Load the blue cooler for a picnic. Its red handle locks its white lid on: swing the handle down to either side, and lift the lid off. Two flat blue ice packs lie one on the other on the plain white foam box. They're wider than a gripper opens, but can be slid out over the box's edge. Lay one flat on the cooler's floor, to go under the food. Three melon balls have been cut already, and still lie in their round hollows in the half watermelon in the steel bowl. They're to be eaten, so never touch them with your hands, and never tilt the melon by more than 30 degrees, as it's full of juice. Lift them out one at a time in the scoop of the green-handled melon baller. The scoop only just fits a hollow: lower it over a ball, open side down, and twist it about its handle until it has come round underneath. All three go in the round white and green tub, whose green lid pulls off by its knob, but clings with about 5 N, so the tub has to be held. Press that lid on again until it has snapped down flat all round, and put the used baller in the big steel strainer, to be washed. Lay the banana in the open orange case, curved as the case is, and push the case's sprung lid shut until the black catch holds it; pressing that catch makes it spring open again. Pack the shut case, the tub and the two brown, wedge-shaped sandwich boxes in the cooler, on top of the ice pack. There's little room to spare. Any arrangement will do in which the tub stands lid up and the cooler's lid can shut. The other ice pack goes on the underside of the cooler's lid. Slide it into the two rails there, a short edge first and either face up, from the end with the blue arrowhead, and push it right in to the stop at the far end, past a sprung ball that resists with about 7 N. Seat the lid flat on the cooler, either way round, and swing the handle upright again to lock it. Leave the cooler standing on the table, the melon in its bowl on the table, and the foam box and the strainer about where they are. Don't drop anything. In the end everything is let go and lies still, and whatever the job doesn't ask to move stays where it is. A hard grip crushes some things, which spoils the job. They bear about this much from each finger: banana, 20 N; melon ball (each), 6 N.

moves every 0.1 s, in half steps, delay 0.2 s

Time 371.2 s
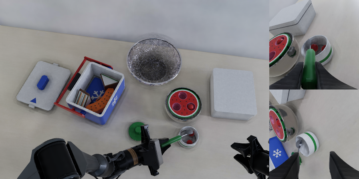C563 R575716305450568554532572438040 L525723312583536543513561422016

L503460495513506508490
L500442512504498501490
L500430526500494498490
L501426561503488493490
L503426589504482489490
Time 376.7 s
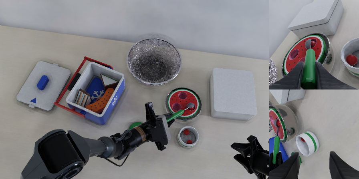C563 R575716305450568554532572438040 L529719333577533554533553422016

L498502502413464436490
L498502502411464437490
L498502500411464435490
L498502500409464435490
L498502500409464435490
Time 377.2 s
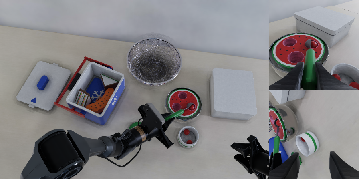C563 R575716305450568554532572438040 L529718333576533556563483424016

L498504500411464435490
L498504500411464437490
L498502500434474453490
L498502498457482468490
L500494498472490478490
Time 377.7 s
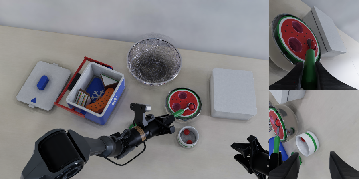C563 R575716305450568554532572438040 L529717334576533556555421473016

L499484496476490477490
L497474494474490476490
L497464492475490471490
L494454477476494475490
L492454459479498479490
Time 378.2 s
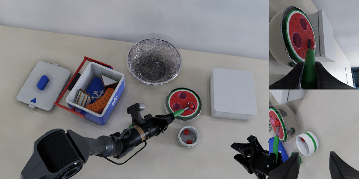C563 R575716305450568554532572438040 L528715335576533556543410495016

L490466435489508494490
L494484420497516507490
L496496420502518514490
L497498440504516514490
L497506452506514511490
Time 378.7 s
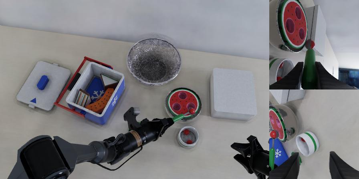C563 R575716305450568554532572438040 L526710325579535551538408504016

L496510462505512509490
L499514464505510509490
L499510468505510507490
L500508472507508505490
L498508476505508505490
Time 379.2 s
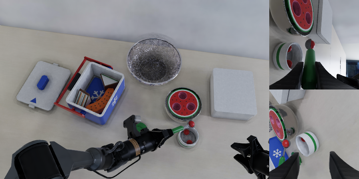C563 R575716305450568554532572438040 L526712318579539547543410501016

L498506476505508505490
L499506478505506503490
L499506478505506503490
L499502482507506503490
L500500488506504501490
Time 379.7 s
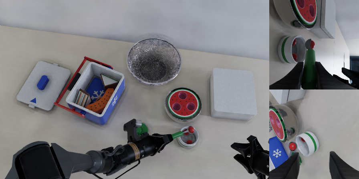C563 R575716305450568554532572438040 L526715314580541544547411499016

L499498492
L499496494
L499496494
L499496494
L501496494
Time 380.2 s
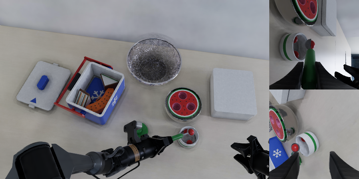C563 R575716305450568554532572438040 L525715313580542544547412497016

L502496498
hold
hold
hold
hold
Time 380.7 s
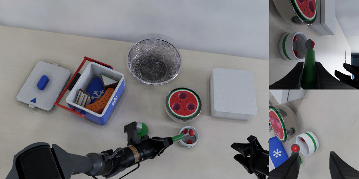C563 R575716305450568554532572438040 L526715313580541544547412496016

L500506502511504504490
L499512506522510511490
L499524504533514517490
L499536504538516521490
L498534502540518522490
L499530504540518522490
L497518505564528537490
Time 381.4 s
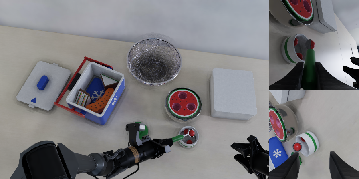C563 R575716305450568554532572438040 L526718313581539544554420473016

L497512505591540551490
L497508505610550560490
L496508503617554563490
L498508502617554565490
L498508502617554565490
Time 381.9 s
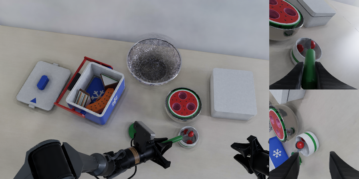C563 R575716305450568554532572438040 L526720312581539543555473421016

L496508503617554565490
L497508505617552563490
L500504500591542551490
L503500495566530536490
L503484493533516519490
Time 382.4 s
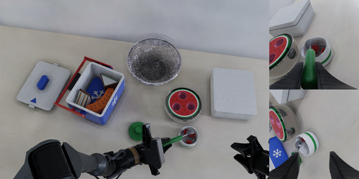C563 R575716305450568554532572438040 L526721312582539542517554418016

L501468496513506508490
L499446518501494506490
L496432539497484507490
L495422576491474509490
L493416602485466510490
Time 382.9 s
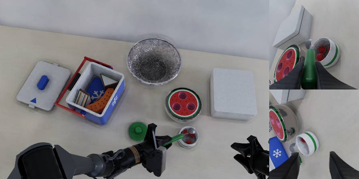C563 R575716305450568554532572438040 L525714313581540544502573431016

L492418619475468508490
L490418619468472503490
L489420615463480498490
L491418611461484496490
L491422611462494490490
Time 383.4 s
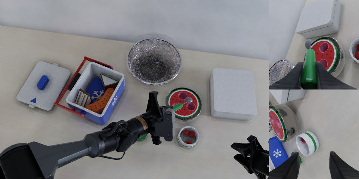C563 R575716305450568554532572438040 L525696336569549554514563424016

L489432611462502488490
L483460598465508485490
L478482582467508485490
L475498575469510484490
L483502547478508489490
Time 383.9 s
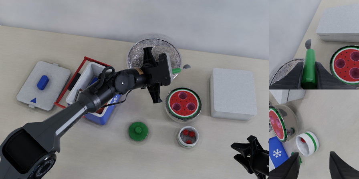C563 R575716305450568554532572438040 L522682360572553544522543413016

L476516540478504491490
L468528543476500491490
L461536550474498492490
L466530540479498493490
L465532536479498493490
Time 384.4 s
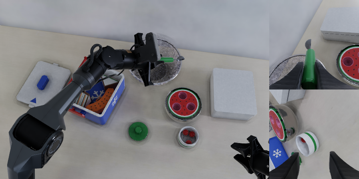C563 R575716305450568554532572438040 L516686371576555536524529407016

L461536538479496493490
L460544541475496494490
L466534531479496495490
L464538532477496493490
L465542536477494493490
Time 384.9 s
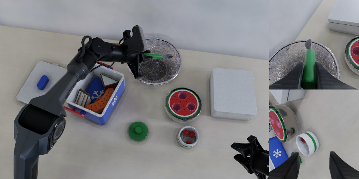C563 R575716305450568554532572438040 L507695380575557533528517406016

L462548540474494492490
L472534527479496493490
L487544520483498495490
L501552518485498494490
L506548513487500496490
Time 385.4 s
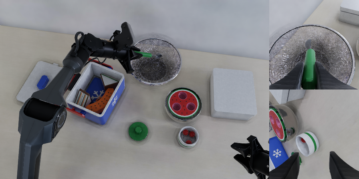C563 R575716305450568554532572438040 L500705389575559531534507406016

L513548506489500496490
L518540501493502495490
L520532501495502495490
L522526501
L516514500
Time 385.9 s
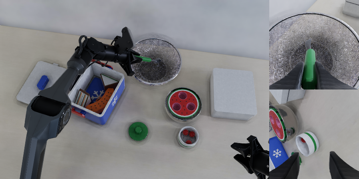C563 R575716305450568554532572438040 L502716390575560528534501406016

L512510500
L508508501
L508510501
L508512499
L508512499
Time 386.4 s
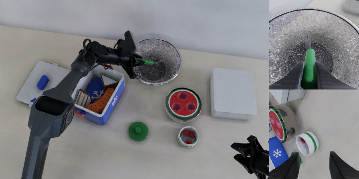C563 R575716305450568554532572438040 L504720391575560528534501406016

L508514499
L508514497
L505512495
L505512495
L503510495
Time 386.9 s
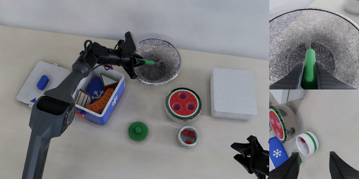C563 R575716305450568554532572438040 L505721391576558529534502406016

L503512493
L503512493
L503510493
L503510493
L501508496
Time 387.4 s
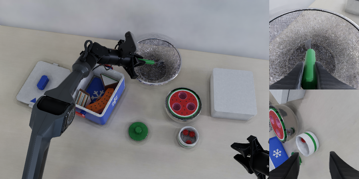C563 R575716305450568554532572438040 L505721392576558529534502406016

L501508496
L501508496
L499506496
L499506496
L499506496
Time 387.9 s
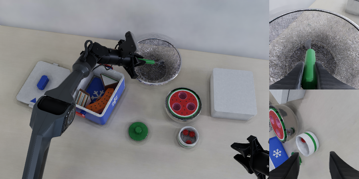C563 R575716305450568554532572438040 L505721392576558529534501406016

L499506496
L499506496
L499504496
L499504496
L499504496
L499504496
L499504496
L499504496
L500504498
L500504498
L500504498
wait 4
L500502498500500502519
L500502498500500502519
L500498502500500500512
L502474514506496497500
L501462518510496497500
L500466516510496497500
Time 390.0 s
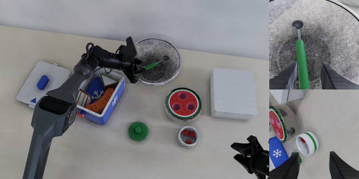C563 R575716305450568554532572438040 L505727389576561524532497405033

L494442513508496497500
L487424510506498497500
L472414492502496500500
L456414474499496504500
L462456447494492511512
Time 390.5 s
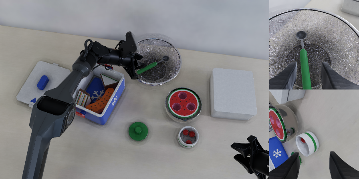C563 R575716305450568554532572438040 L505716390576559527533500406033

L477500429486488516512
L488532419485484521506
L497530444490488516500
L497528444490488516500
L495528438491486518500
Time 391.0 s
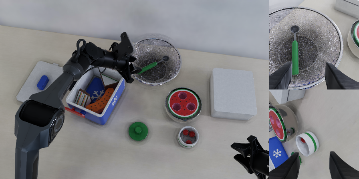C563 R575716305450568554532572438040 L500711377568568527539497408045

L493534426487482520500
L498536419487482522500
L496536418487482522500
L494536420487480522500
L494536420487480522500
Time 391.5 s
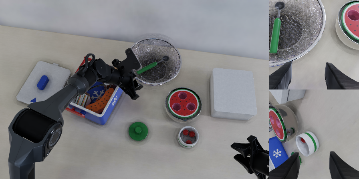C563 R575716305450568554532572438040 L500716363557577527548495412045

L494534420489482522500
L494534420489482522500
L494524448494488515500
L494524448492486515500
L493524442492486515500
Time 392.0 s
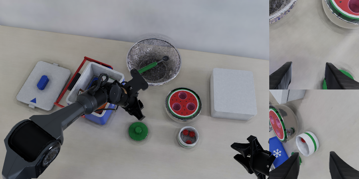C563 R575716305450568554532572438040 L500722344540588525560496420045

L494526436490486516500
L495526442492490515500
L493522453492490513500
L492520459494492513500
L491518465494494511500
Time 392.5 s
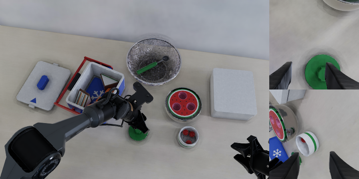C563 R575716305450568554532572438040 L500726334530593523567498425045

L491516469495496509500
L492514475495498509500
L492512477495498509500
L490512477497498509500
L493512479497498507500
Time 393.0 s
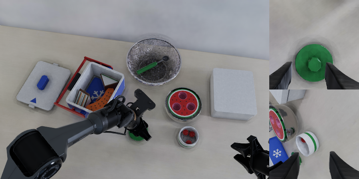C563 R575716305450568554532572438040 L499727329524595522570499428045

L493512481497498507500
L492510487
L491510491
L491508493
L491508493
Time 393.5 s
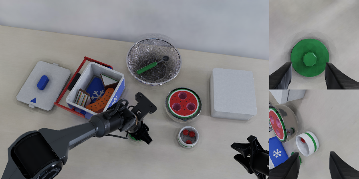C563 R575716305450568554532572438040 L499728326522595521571499430045

L491508493
L491508493
L493506495
L497504496
hold
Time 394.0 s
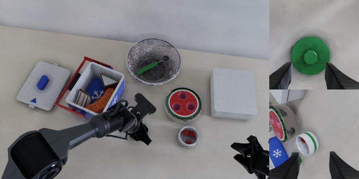C563 R575716305450568554532572438040 L499729326521596521571500429045

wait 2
L503518506
L505530509
L508538511
L508532511
L508528511
L508526511
